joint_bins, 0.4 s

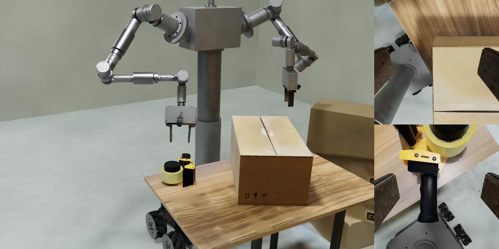R joints 106 -68 -131 -116 15 93 99, 347 -364 156, 36 -24 -90, -58 -82 -1, 78. L joints 40 91 -51 -94 -45 110 -130, 491 179 307, 3 5 -100, 85 -52 0, 78. Torso joints 397. Base. Camera 1828 -1142 844, -82 45 -34, 48 88 0

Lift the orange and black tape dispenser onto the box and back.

128 128 128 128 128 128 128 255 128 128 128 128 128 128 128 254 128 142 135 128
